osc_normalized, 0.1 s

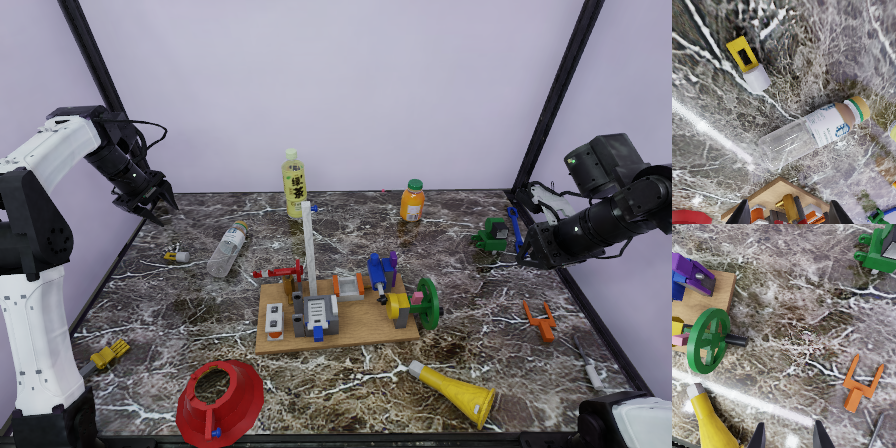R 237 -330 222, 42 21 -88, 27 -96 -10, 26. L 439 383 164, 13 -31 -94, 85 -46 27, 47. Camera -171 -6 653, 76 1 -65, 0 -100 -1

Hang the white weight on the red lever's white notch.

[0.000, 0.000, 0.000, 0.000, 0.000, 0.000, 0.45, 0.009, 0.021, -0.063, 0.005, 0.050, 0.061, 0.03]
